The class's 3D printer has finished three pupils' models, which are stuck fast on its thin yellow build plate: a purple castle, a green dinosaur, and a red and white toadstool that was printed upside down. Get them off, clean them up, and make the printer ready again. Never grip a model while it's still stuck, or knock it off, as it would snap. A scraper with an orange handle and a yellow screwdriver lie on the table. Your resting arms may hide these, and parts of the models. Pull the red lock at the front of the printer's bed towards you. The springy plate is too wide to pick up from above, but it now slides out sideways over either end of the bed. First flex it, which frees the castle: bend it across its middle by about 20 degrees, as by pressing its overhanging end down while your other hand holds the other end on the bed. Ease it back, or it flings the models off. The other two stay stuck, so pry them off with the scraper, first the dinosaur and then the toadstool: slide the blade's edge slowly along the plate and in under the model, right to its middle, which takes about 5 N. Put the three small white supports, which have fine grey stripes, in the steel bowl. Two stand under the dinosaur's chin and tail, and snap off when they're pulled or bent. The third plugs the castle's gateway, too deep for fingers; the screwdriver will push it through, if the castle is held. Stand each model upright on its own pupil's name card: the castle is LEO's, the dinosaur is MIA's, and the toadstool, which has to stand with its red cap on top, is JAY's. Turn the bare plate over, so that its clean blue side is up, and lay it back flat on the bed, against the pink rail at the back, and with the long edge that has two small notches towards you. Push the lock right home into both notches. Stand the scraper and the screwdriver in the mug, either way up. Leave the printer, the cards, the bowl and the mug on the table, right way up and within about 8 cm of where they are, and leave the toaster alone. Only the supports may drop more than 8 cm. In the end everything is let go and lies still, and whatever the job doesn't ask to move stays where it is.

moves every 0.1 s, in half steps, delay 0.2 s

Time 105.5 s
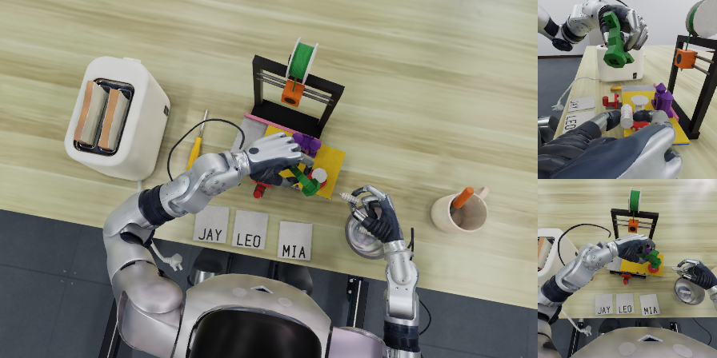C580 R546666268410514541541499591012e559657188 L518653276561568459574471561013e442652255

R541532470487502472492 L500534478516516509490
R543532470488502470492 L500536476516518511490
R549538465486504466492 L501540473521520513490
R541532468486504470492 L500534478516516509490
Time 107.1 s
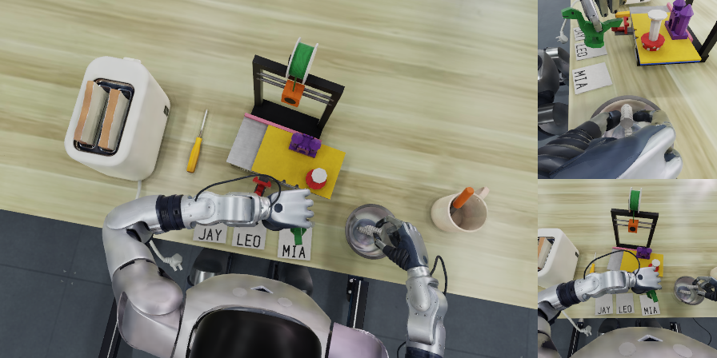C580 R560680254424555534542501591012e561648181 L518678258518598487598482500013e443652256

R510502498 L503528471516518509490
R510502498 L502518477509512504490
R510502498 L502516479507510505490
R510502498 L503514481505510505490
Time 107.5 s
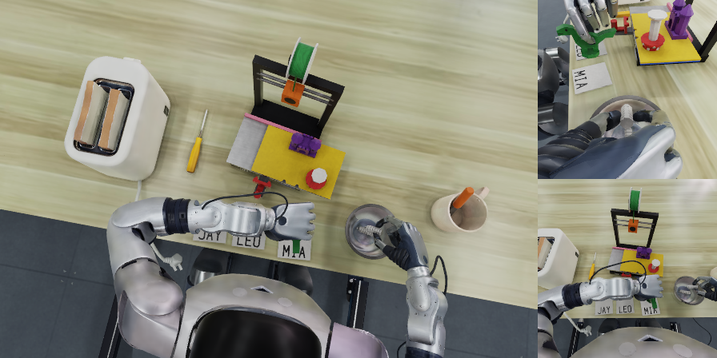C580 R560680254424556534542501591012e561648181 L518682255512599496599488489013e445652256

R510502498 L502516479505510505490
R510502498 L503516481505510505490
R510502498 L501516482507510505490
R509502496 L501516482507510505490
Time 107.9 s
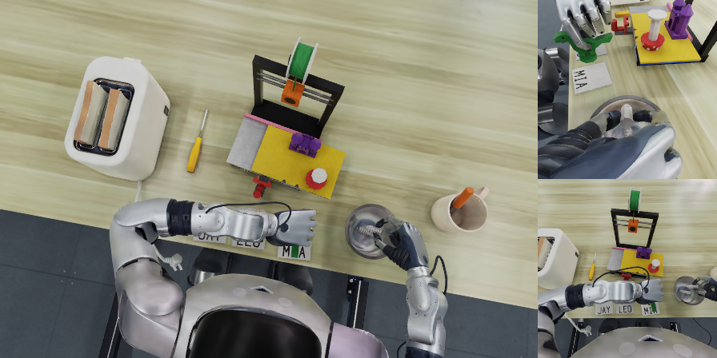C580 R560680254424556534542501591012e561648181 L518684253508600501598492484013e446653256

R510500498 L501514486505508503490
R508500499 L502508487
R506500499 L502504489
R506502499 L503502491
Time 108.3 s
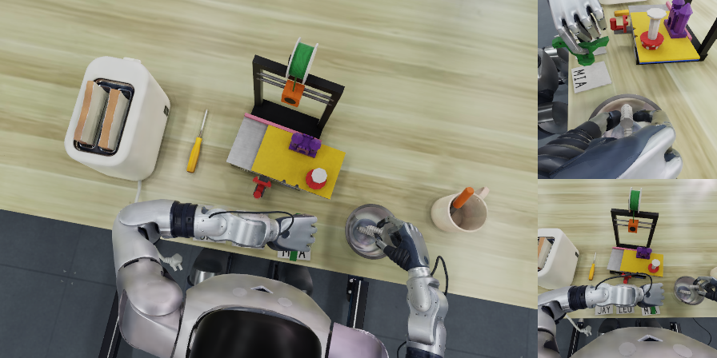C580 R561680254425556535542501591012e561648180 L518686252506600505598495479013e447653256

R506502499 L503502491
R506502499 L503502491
R504500497 L503502491
L503502491
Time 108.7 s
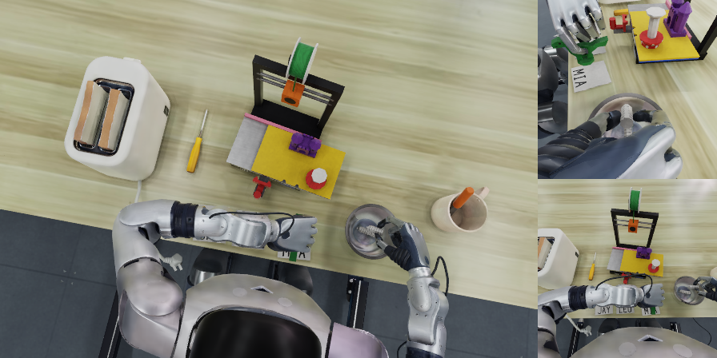C580 R561680254425556535543501590012e561648180 L518686252506600506598495479013e447653256

L503502491
L503502491
L503502491
L503502491
L501502494
L499502496
hold
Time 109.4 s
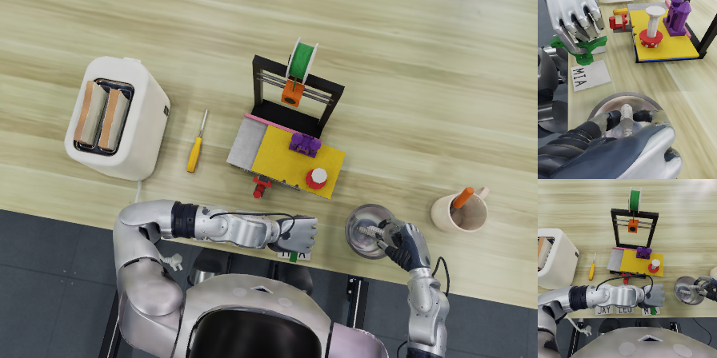C580 R562680254426557535543501590012e561648180 L518686251506600505598495479013e447654256

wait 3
L502522498
R498500500 L502544498
L500548500
L498538500
R500502500500500500519 L500528500
R500502500500500502519 L500524500
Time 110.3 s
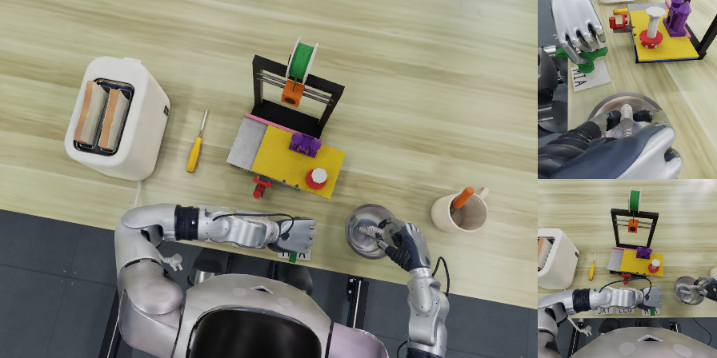C580 R561680254426557535543501590012e561648180 L518693251506600504598495479013e447656255

R500502500498500502512 L500516500
L500508500
R491484506501494494500 L498506498500500502520
R484464513501490486500 L496506499501500504520
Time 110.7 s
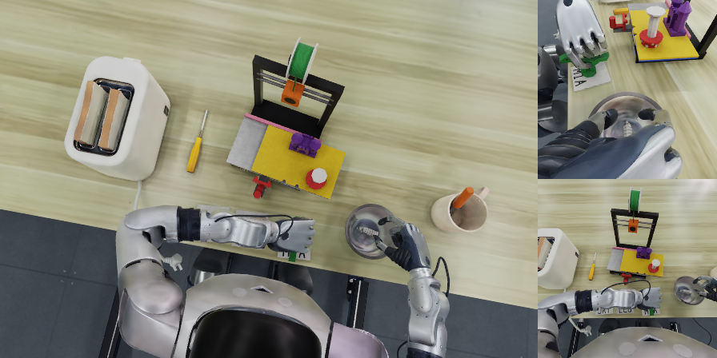C580 R562680254426557535543501590023e562647180 L518695251507600504598494479013e448656254

R474460523506482475506 L496506499501500504513
R467470528505478469506
R463480531506476464506
R461484531505474462505
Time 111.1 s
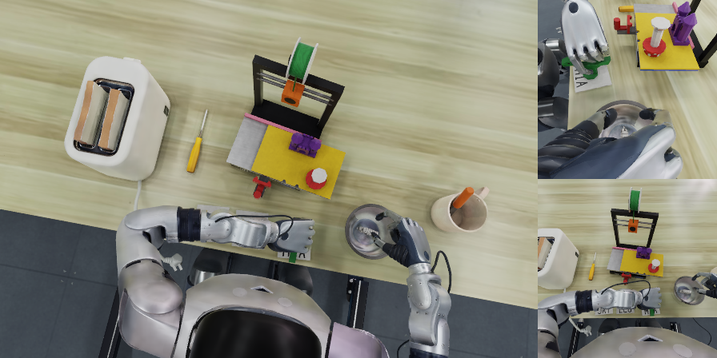C580 R558675257430566529534494594026e564646182 L518696251506600504598495479025e448656254

R461486531505476462505
R461486531505476462500
R461486529505476462505
R461488529505474462505
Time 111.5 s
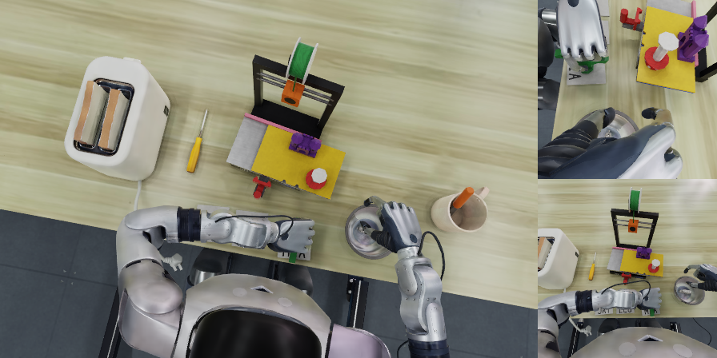C580 R551671263443579522516484597030e569645188 L518696251506600504598495479025e448656254

R460488527503474463506
R462490527503476463505
R462490527503476461505
R462490527503476461500
